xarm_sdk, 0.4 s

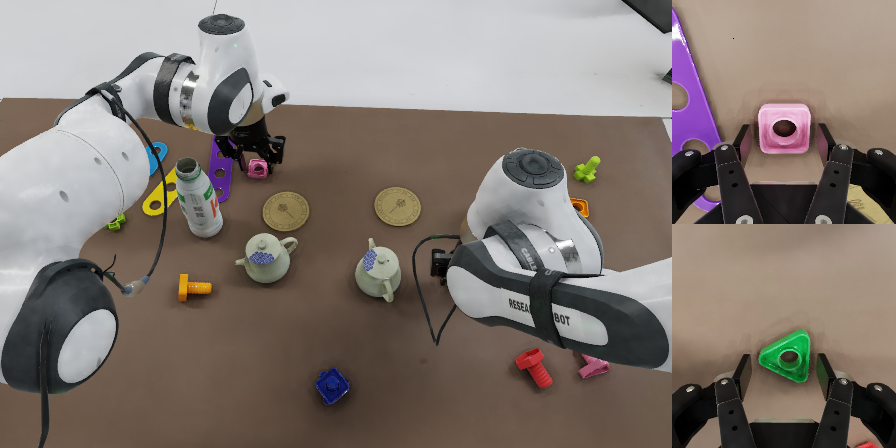R 491 -221 19, 0 0 -100, -4 -100 0, 63. L 742 192 17, -1 0 -100, -10 -99 0, 59. Camera 167 0 762, 51 2 -86, 4 -100 0
right.set_servo_cartesian([491.1, -221.4, 18.8, 180.0, -0.2, -2.2])
right.set_gripper_position(615)
left.set_servo_cartesian([741.7, 192.0, 17.1, -180.0, 0.5, -5.9])
left.set_gripper_position(576)

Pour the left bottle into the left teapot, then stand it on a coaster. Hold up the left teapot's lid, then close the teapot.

right.set_servo_cartesian([495.7, -205.6, 85.3, 179.8, -0.1, -1.3])
right.set_gripper_position(552)
left.set_servo_cartesian([734.4, 211.9, 69.9, -184.0, 4.2, 0.7])
left.set_gripper_position(583)
